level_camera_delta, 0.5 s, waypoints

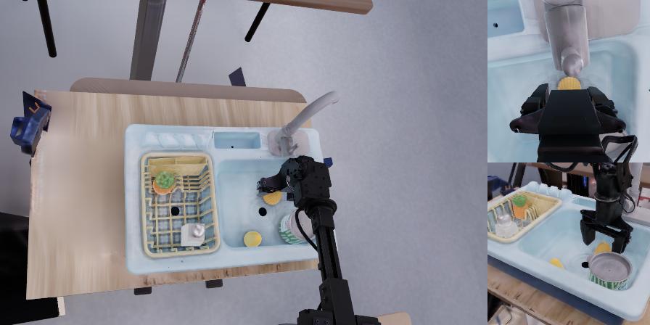R 305 753 218, 1 100 4, 100 -1 -4, 56. Camera 820, 28 90 33, 95 -30 0

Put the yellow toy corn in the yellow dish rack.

R500514499499500500444
